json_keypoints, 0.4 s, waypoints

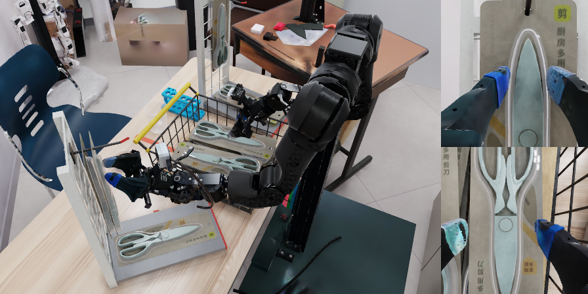R 268 -53 145, 62 7 -78, 12 -99 0, 62. L 359 379 344, 54 56 63, 72 -69 0, 34. Camera -96 742 965, 32 -62 -72, -89 -46 0
{"right": {"points": [192.8, -61.3, 238.2, 262.7, -12.1, 144.6, 272.4, -93.1, 144.8]}, "left": {"points": [294.6, 311.7, 268.8, 378.6, 360.5, 344.2, 339.7, 397.9, 344.1]}}

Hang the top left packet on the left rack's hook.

{"right": {"points": [191.5, -60.1, 235.9, 260.2, -10.8, 141.5, 270.3, -92.1, 141.9]}, "left": {"points": [294.5, 311.7, 268.7, 371.2, 367.7, 343.9, 347.1, 390.8, 343.9]}}
